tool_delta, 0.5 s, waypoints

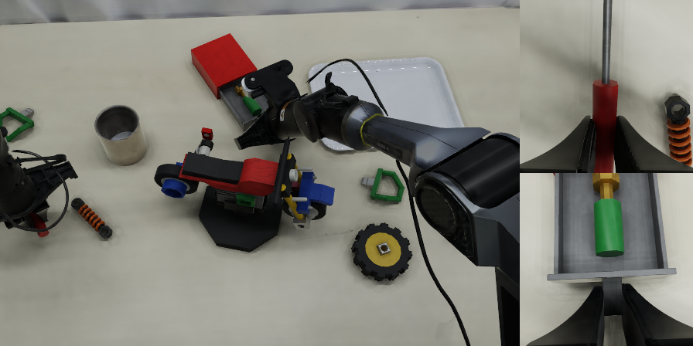R 41 713 477, -28 84 46, 85 0 52, 12. L -311 690 290, -1 100 0, 83 0 56, 15. Camera 737, 3 88 47, 100 -4 0

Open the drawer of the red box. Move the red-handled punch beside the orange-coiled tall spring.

R497501502499499500488 L517492517499500507485
